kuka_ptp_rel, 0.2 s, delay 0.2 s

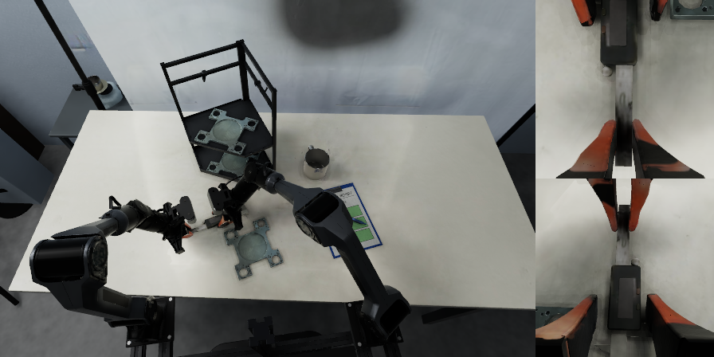R joints 35 141 -104 48 57 -100, 292 141 20, -27 58 -77, 92 40 -3, 47. L joints 1 91 -31 -39 30 103, 250 236 14, 15 -33 -93, -92 -39 -1, 14. Camera -102 -38 920, 52 2 -86, 2 -100 -2

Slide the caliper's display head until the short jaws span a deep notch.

R: PTP_REL {A1 0.08, A2 0.29, A3 0.20, A4 0.26, A5 -0.35, A6 -0.39}
R: GRIP(45.7)
L: GRIP(0.0)
